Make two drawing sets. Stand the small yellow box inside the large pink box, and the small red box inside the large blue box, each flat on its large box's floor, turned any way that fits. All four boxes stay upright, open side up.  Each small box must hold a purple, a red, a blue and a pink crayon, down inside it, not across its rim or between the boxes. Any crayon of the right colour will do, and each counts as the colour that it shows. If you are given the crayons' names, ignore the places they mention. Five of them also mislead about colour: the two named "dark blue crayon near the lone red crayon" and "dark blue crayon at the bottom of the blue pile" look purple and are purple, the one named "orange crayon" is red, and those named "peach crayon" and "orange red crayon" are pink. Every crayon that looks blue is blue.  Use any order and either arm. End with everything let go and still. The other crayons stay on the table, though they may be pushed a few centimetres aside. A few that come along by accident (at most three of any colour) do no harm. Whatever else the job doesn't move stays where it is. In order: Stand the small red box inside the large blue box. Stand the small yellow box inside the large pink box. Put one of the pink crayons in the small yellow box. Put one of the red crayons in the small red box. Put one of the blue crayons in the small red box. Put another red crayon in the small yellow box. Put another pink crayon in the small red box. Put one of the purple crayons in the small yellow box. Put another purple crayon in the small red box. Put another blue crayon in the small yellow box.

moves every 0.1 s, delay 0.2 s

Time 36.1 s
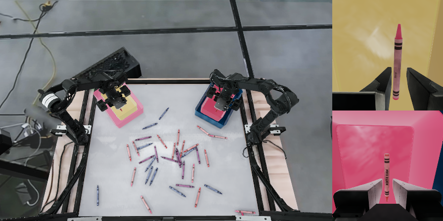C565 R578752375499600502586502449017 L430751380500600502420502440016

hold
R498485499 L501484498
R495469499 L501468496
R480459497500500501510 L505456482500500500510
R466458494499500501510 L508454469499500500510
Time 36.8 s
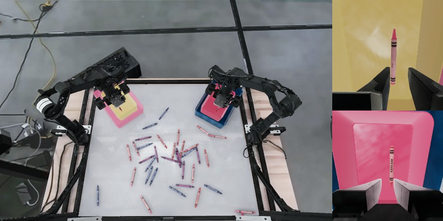C565 R571739374498600502586502450025 L432737374500600502420501441025

R437496491500502502500 L519503437500511500500
R437500493501503502500 L518509439500511500500
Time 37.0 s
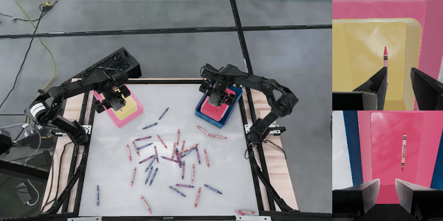C565 R556735372498600502586503449026 L437734359500600502415501447025

R436502492 L518512438499511500500
R437501492501502501500 L519511439499512499500
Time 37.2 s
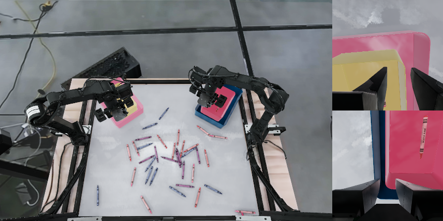C565 R546735371497600502585504448026 L439735350500600502412501452025

R438502492500502502500 L518512438500512500500
R438501492501503502500 L517514438500511500500
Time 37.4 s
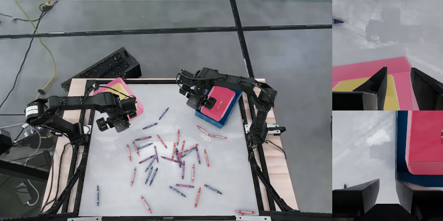C565 R533736369496600504585505447026 L443737338501600502409501459025

R438505492501503502500 L515517447500508500500
R439508491 L514520455499506500500
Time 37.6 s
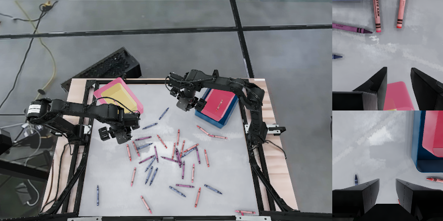C565 R518737367495600504583507445026 L447741322501600502405501468025

R449517493 L509523470500503500500
R459524495 L506525481
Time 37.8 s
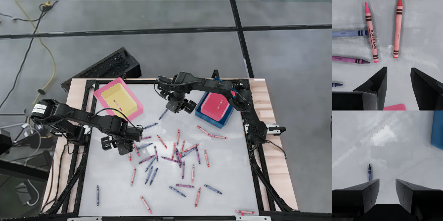C565 R508738366494600505583508444026 L449744316501600502404501471025

R476529498 L502516492
R487529499 L501506497
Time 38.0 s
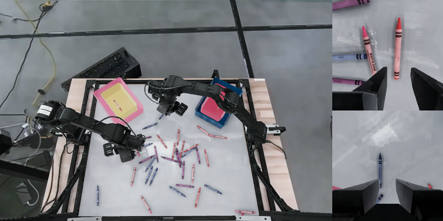C565 R500743365495600505583507445026 L451749312501600502404502472025

R495518500
R498506500
